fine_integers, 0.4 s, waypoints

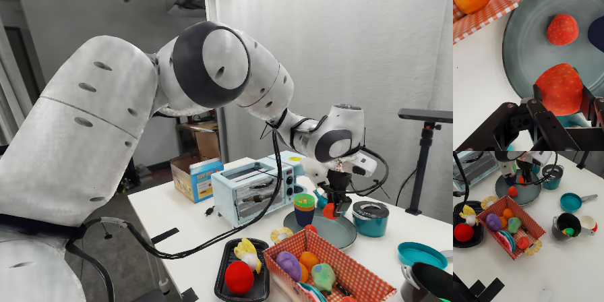R 725 74 148, 11 14 -98, 56 81 18, 42. Camera 104 -282 570, 52 81 -28, 82 -56 -10
72496,7441,14801,9103,29298,2579,4245

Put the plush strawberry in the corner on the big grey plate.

79171,11732,5305,12919,27605,5709,240
